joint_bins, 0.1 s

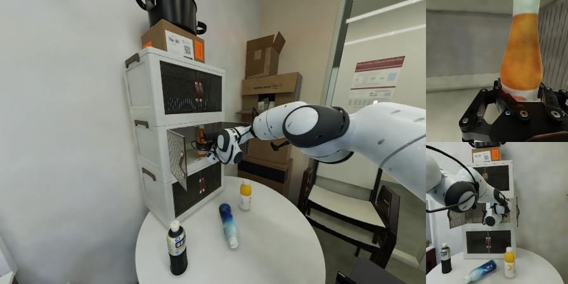R joints -22 63 31 -56 149 158 1, 961 -58 372, 100 10 1, 10 -100 0, 61. Camera 164 339 612, 82 -51 -25, -53 -85 -1

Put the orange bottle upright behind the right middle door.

127 129 130 129 128 129 126 62
